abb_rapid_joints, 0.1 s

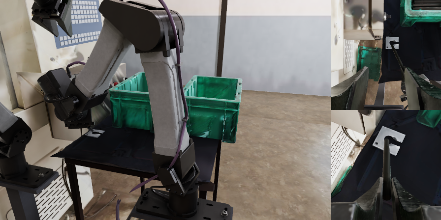R joints 78 98 46 16 49 27, 197 135 95, 85 37 -39, 40 -91 2, 10. L joints -16 65 98 -76 -12 -10, 232 193 369, 75 -1 -66, -1 -100 0, 45. Camera -418 -317 424, 89 27 -37, 29 -96 -1
T_ROB_R: MoveAbsJ [78.2,98.3,46.0,16.4,48.8,27.3], vmax, fine, tool0;
T_ROB_R: g_MoveTo 9.7;
T_ROB_L: MoveAbsJ [-15.6,64.9,98.3,-75.7,-11.5,-9.8], vmax, fine, tool0;
T_ROB_L: g_MoveTo 44.8;

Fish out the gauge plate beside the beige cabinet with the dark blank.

T_ROB_R: MoveAbsJ [74.7,98.1,52.6,4.9,43.4,29.1], vmax, fine, tool0;
T_ROB_R: g_MoveTo 0.0;
T_ROB_L: g_MoveTo 44.9;
